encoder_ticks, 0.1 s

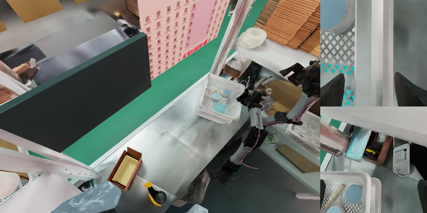R joints -57 74 139 -87 -1 27, 130 -394 498, 52 -77 -38, -83 -35 -43, 87. L joints -67 115 103 -25 -12 16, 255 -262 200, 50 -64 -58, -87 -36 -34, 47. Camera 255 707 1260, 36 -36 -86, -71 -70 -1
1400,2890,3629,1055,2035,2356,87,1284,3352,3223,1759,1911,2232,47

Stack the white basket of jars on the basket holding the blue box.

1400,2890,3629,1055,2035,2356,87,1282,3347,3225,1750,1903,2248,48
